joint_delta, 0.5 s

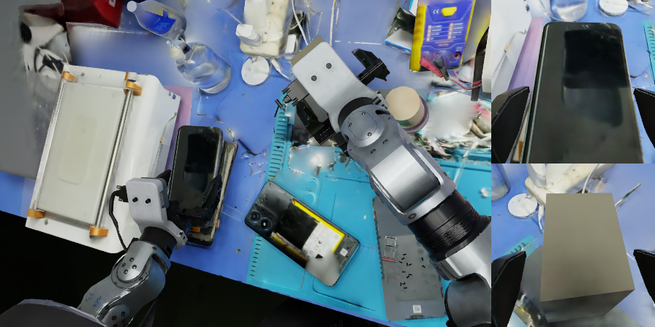R joints -52 -25 29 0 42 51 1, 366 -5 91, 62 53 -58, 64 -77 -2, 82. L joints 20 54 -6 -37 -53 17 27, 229 204 58, 83 -3 -56, -4 -100 0, 82. Camera 170 -197 718, 12 43 -90, 10 -90 -42

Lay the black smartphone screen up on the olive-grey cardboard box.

R479524521563474463517500 L490499495518503501488451
